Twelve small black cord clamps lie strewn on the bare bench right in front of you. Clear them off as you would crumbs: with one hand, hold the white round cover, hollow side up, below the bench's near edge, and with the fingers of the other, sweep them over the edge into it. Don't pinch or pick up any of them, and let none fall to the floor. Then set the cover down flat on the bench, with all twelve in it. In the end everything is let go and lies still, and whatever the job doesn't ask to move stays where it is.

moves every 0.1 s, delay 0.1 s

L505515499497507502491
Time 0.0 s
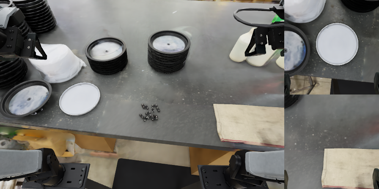C553 R587570341501589546600501496098 L411570340501589545600498502098

L511531498494514504490
L517548496490523506481
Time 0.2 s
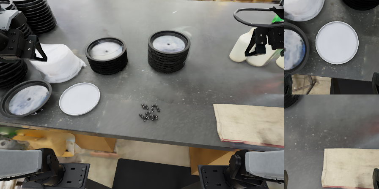C553 R587570341501589546600501496098 L411574340502591542600498500091

L522555494489529508486
L523559494489533509480
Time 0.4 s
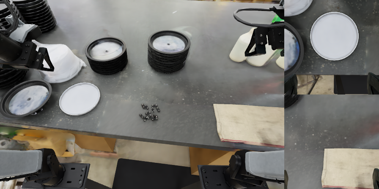C553 R587570341501589546600501496098 L415583340505594534599499489079

L523560494489535510486
L522561494489536510479
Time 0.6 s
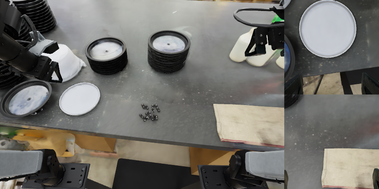C553 R587570341501589546600501496098 L419594339507596526596501472065

L521564495488536510486
L521565494486536509480
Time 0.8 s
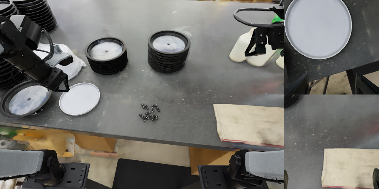C553 R587570341501589546600501496098 L423605339506598519589503455051

L521565494486535509486
L518557495488532508484
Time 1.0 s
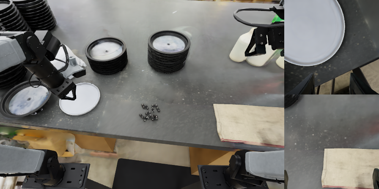C553 R587570341501589546600501496098 L427617338505599509579502439038

L515549495490528507490
L508527498495518505495
